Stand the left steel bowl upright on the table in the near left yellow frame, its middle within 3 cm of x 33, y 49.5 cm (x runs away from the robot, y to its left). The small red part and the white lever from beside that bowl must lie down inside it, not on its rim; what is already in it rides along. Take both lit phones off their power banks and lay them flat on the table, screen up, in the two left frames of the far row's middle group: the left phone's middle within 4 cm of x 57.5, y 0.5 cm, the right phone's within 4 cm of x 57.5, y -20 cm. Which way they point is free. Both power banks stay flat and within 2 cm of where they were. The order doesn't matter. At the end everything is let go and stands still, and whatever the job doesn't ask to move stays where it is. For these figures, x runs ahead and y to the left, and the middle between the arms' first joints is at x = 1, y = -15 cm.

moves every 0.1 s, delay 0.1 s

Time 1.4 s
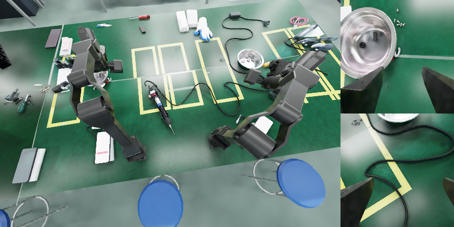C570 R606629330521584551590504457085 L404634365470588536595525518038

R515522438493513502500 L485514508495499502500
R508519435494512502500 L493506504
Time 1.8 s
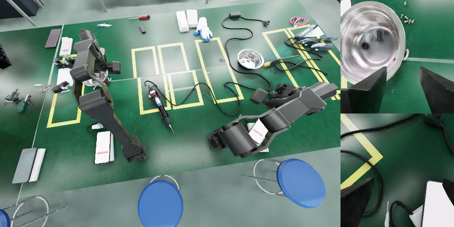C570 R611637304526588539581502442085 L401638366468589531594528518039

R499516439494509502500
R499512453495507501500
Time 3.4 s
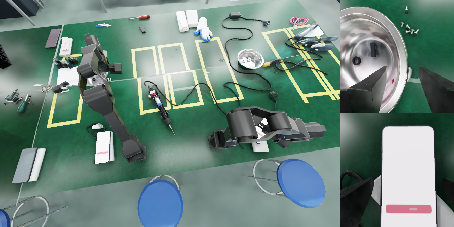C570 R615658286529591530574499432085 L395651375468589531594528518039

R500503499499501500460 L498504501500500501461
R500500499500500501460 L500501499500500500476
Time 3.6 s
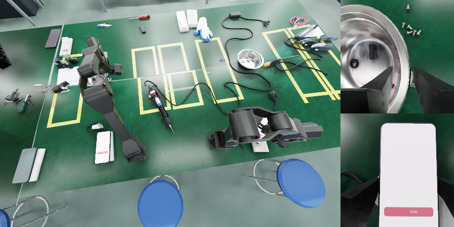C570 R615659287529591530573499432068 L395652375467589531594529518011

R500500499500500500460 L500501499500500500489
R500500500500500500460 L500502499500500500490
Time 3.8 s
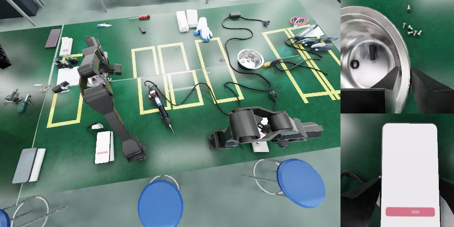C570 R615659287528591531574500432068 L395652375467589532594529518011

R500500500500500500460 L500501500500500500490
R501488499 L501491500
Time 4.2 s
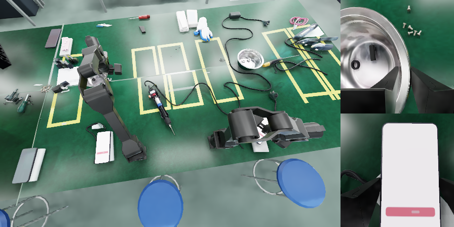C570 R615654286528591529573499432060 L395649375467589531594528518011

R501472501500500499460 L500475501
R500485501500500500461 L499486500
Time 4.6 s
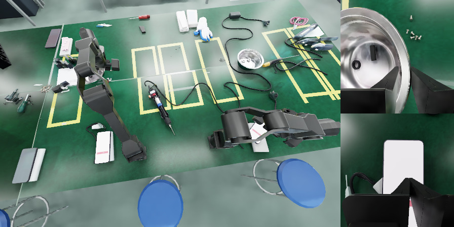C570 R616648286529591530573499432000 L395643375467589532594528518011

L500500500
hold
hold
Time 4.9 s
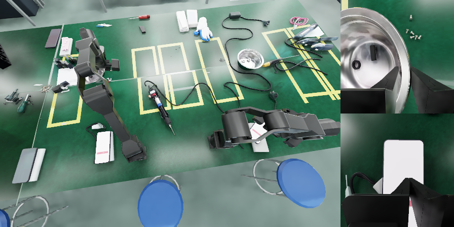C570 R616648286529591529573499432000 L395643375467589531594528518011

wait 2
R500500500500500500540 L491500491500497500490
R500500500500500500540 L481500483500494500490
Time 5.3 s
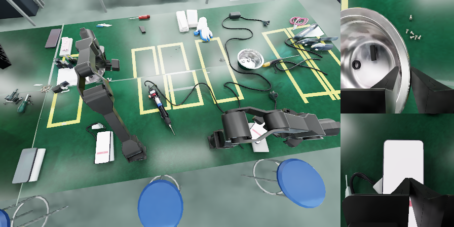C570 R616647286529591529573499432004 L395643375467589531594528518011

R499501500500500500540 L468500472500491500490
R500500500500500500540 L462500467500490500490
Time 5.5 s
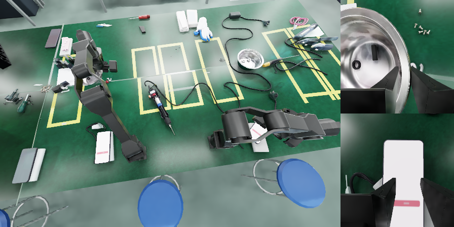C570 R616647286529591529573499432038 L390643371466589530593529522011

R500500500500500500539 L461500465500489500490
R500500500500500500526 L461501465500489500490
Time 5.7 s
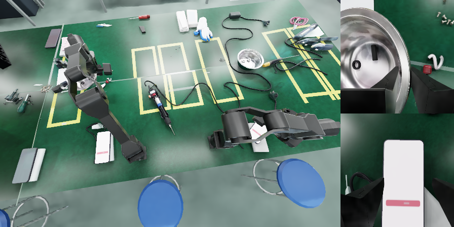C570 R616648286529591529573499432081 L380643362463589526591529531011

L461501465500489500490
L461500465500489500490
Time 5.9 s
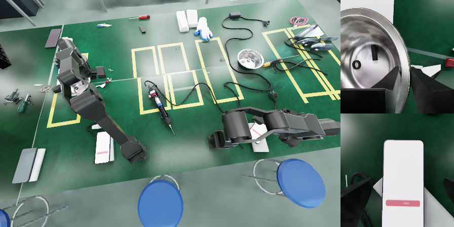C570 R616648286529591529573499432087 L373643355461589523588529538011

R498509500500501500500 L461500465500488500490
R496517500500502500500 L461500465500488500490
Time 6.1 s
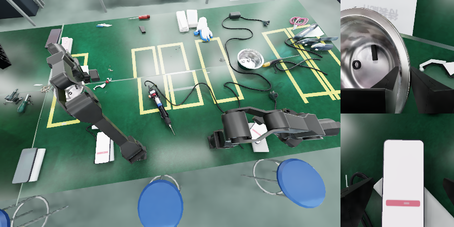C570 R615649286529591529573499432086 L365643348459589520584529545011

R496521500 L464503468500490499490
R498520501 L465506470500490500490
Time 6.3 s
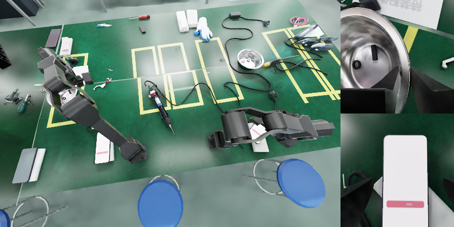C570 R614653286529591529572499431086 L357643341458589517581529552011

R500516501 L479516482500494500490
R500512500 L491522493
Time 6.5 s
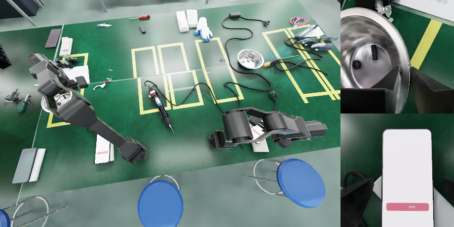C570 R614656287529591529572499431086 L352646336456589514578529556011

R500508500 L499521500
R500507500 L500515500
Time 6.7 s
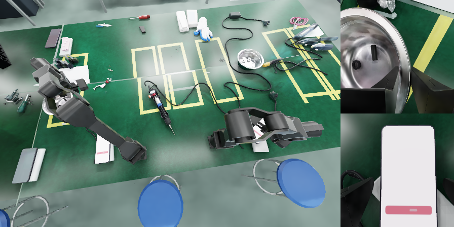C570 R614658287529591529572499431086 L352651336457589515578528556011

R500504500 L500508499500500500530
L500504500500500500530
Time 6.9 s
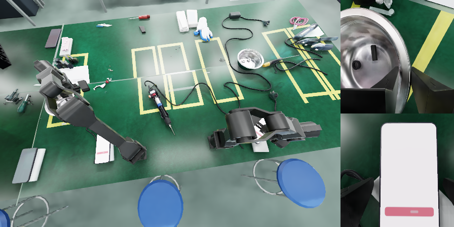C570 R614659287529591529572499431086 L352652337457589515578529556014

L500502500500500500526
L500502499
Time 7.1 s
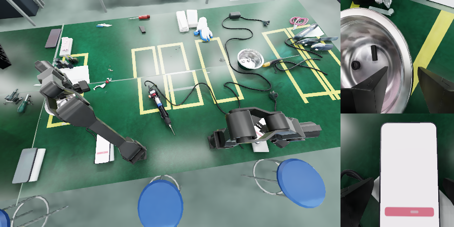C570 R614659287529591529572499431086 L352652336456589515578529556042

L500502499
hold
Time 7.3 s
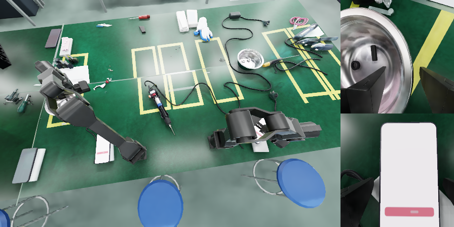C570 R614659287529591529572499431086 L352653336456589515578529556040

hold
hold
R499501500500500500460 L507487499
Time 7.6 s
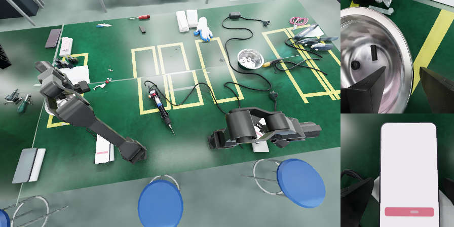C570 R614659287529591529572499431086 L352653336456589515578529556040

R499501500500500500460 L515474496500501499500
R500500500500500500460 L524477503499516496500
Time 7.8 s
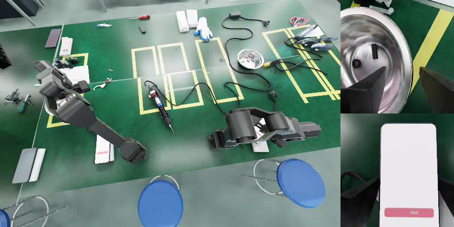C570 R614659287529591530572500431068 L355648336457589515578529555040

R500501499500501500460 L529490511499530493500
R501500499500501500460 L530502516498538491500
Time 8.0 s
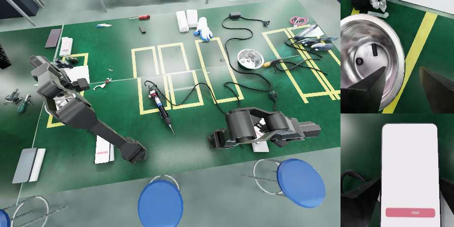C570 R614659287529591530572500431068 L360645338465591522589525539040

R500500499500500500460 L528507517498539491500
L526508518498540491500
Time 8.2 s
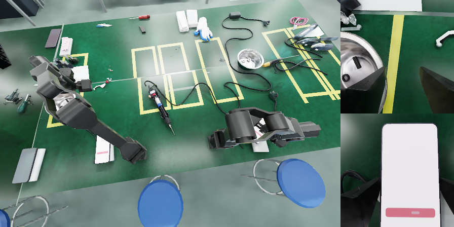C570 R614659287529591530572500431068 L366646341478593529597519514040

L527510517498540490500
R501495499 L527508517499539490500
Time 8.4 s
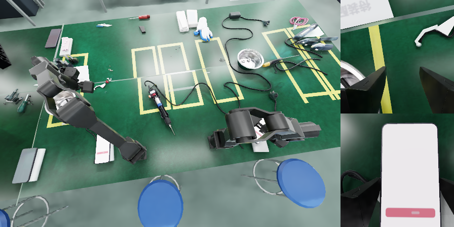C570 R614659287529591531572500431068 L371647344494594533598512486040

R501490500 L527508516499539491500
R501482500 L525508515499536492500
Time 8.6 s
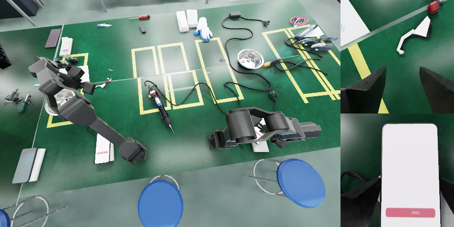C570 R614658286529591529572499430068 L376649348509594532592505460040

R500477501 L522507513498532492500
R500476501 L512503507499518495500
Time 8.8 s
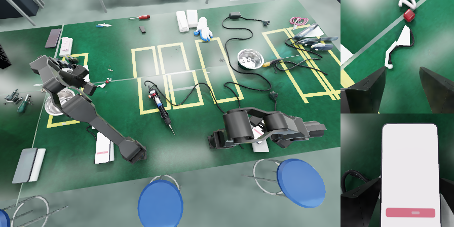C570 R614653286529591529572499430068 L380651351521593529580500440040

R501478501 L504501502500506499500
R500488501
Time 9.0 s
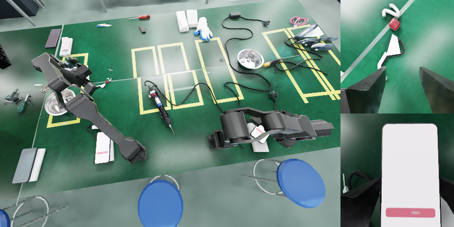C570 R614649286529591529572499430068 L382651351525593527576498435040

R500495501
hold
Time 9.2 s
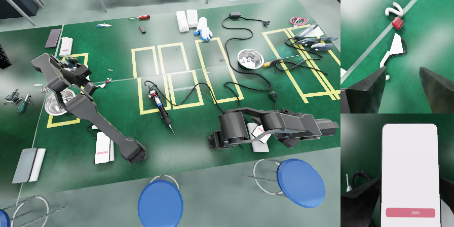C570 R614648286529591529572499430068 L382651351524593527577499436040

R500499501
R500499501
R500499501
hold
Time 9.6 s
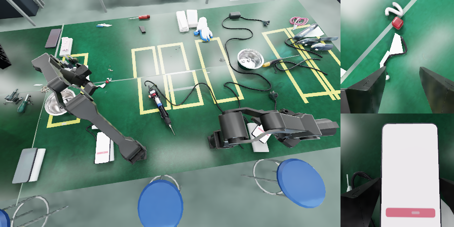C570 R614648286529591529572499430068 L382651351524593527577498436040

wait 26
R503498515500496500490 L505507509500502500500
R505496529500492500490 L509515518500504500500
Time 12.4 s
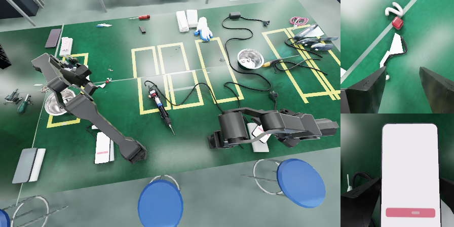C570 R614648288528591530573499432067 L382651352524593527576499435040

R507494549500487499490 L511522520500505500500
R508493562501484499490 L510524517500504500500
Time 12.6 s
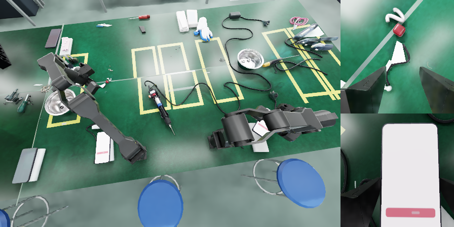C570 R616647297526591532579499438067 L385656356525593526574499432040

R503493570501482500490 L506520510
R498493570501482500490 L504514505
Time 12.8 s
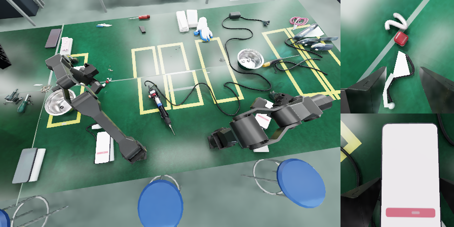C570 R616646311522591536586499449067 L386660359526593526572499431040

R489494569500482499490 L502508501499500499469
R483494568500483499490 L501503499500500499469
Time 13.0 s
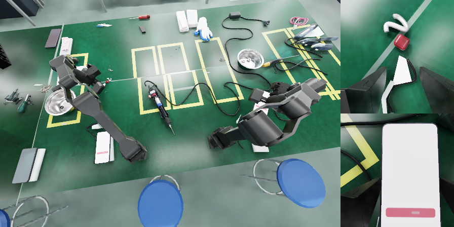C570 R615645321518591538591499458067 L386661359526593525572499431033

R473495565500484500490 L500501500500500500484
R466496562501485500490 L500501500500500500494
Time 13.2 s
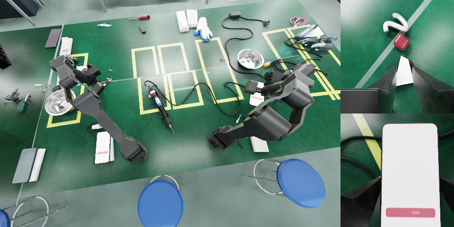C570 R610644334514591540595499469067 L386661359526593526572499431016

R458497556501486500490 L500501500500500500494
R452497552501487500490 L500501499500500500494
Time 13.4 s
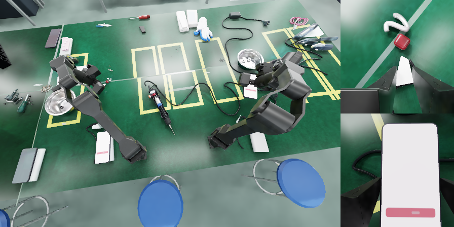C570 R603644346509591541598499480067 L386661359526593526572499431016

R446499545500489500490
R442500541500491500490
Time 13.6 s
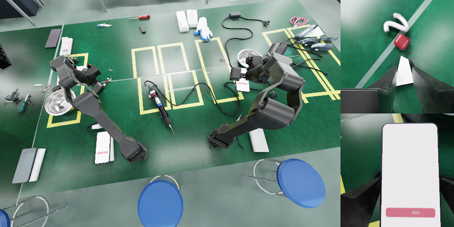C570 R589643358505590542600499490067 L386661359526593526572499431016

R439500536500492500490 L498487494
R438501534501493500490 L497474489
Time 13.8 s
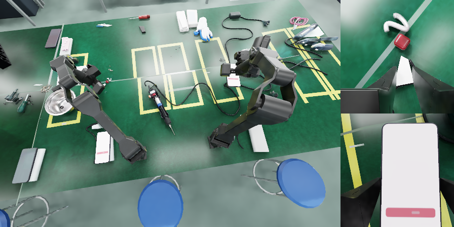C570 R580643363503591542600499495067 L386661359526593526573499431016

R437501533501493500490 L498468484
R437501534500493501490 L501468482
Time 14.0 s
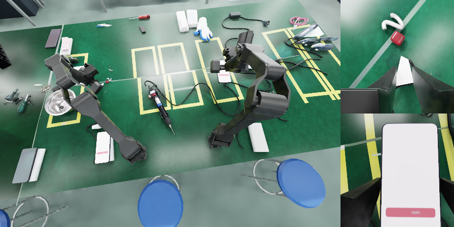C570 R564644371500590543600499501067 L386654355526593525573498431016

R438500533500493501490 L501482488
R438501533500493500490 L500494495
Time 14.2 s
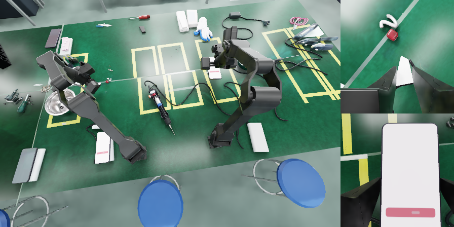C570 R551644378497590543600500507067 L386649352526593526573498431016

R438501533501493500490 L500500500
R437500533501493500490
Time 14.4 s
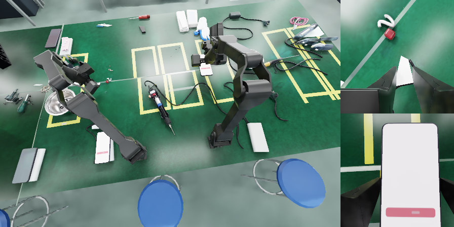C570 R539645384496590543599499512067 L386649352526593525573498431016

R438502533500493500490
R439504533500493500490
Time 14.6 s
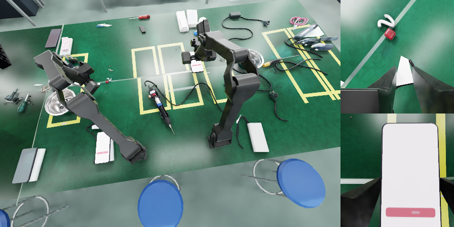C570 R526645390493590542599500517067 L386649352526593526573498431016

R444513530501496500490
R451522528500498500490
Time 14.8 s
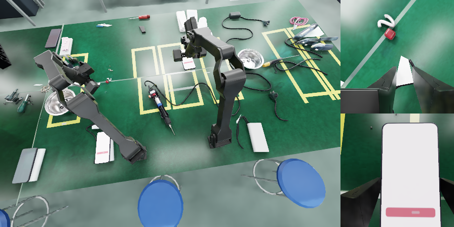C570 R514648396491590542598499521067 L386649352526593526573498431016

R460528525
R465530522
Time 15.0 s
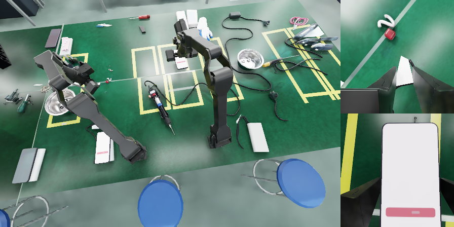C570 R505654401491590542598499522067 L386649352526593526573498431016

R480526514
R492523506
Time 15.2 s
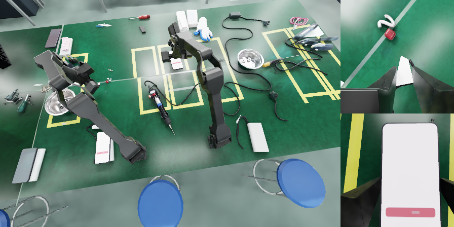C570 R500660404491591541598499522067 L386649352526593526573499431016

R499517502
R500511501
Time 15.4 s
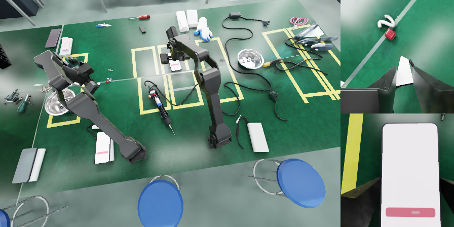C570 R500664404492591542598499521067 L386649352526593526573499431016

R500505500501500500519
R500502500501500501519
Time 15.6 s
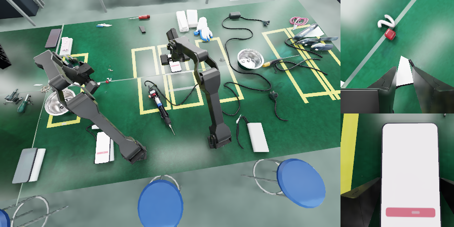C570 R500665404492590542598499521068 L386649352526593526573499431016

R501501501500500501518
hold
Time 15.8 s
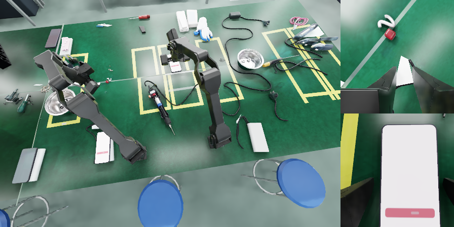C570 R500665404491590543598500521087 L386649352526593526573499431016

hold
hold
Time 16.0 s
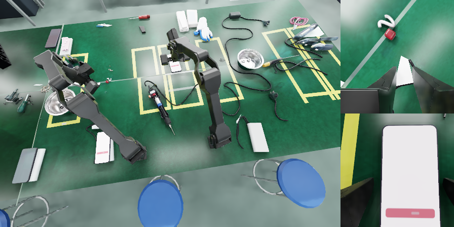C570 R500665405491590543598500521085 L386649352526593526573499431016

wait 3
R500493498 L490496494501495501490
R501484496 L479492489502491502490
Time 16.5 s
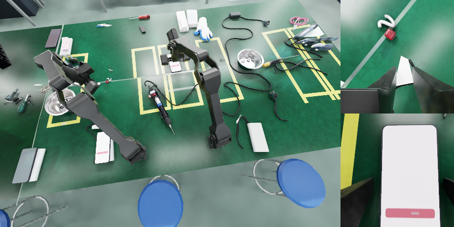C570 R500665404491590542598500521085 L385649352525593526573499432016

R506476488 L464488481505485503490
R511472480 L454484475506482504490
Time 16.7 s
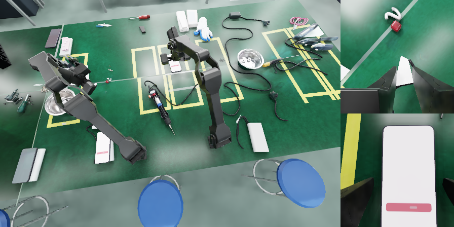C570 R501660402491590542598500521085 L379646348521593531579503439016

R518476470501501500500 L448487469507481504490
R523480465502502500500 L447490467506482504490
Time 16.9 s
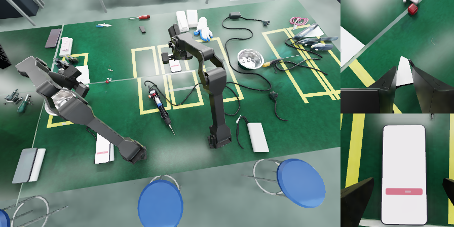C570 R505654397491590542598500521085 L368644342513592537587508451015

R524483462 L448496466506483503490
R524482462502501500500 L448500464505484503490
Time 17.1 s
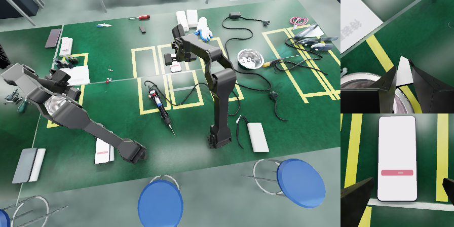C570 R509651389491590544598500520085 L358642335506590542592512463016

R524481462502501500500 L458514474504488503490
R524481462502502500500 L469526485503492502490
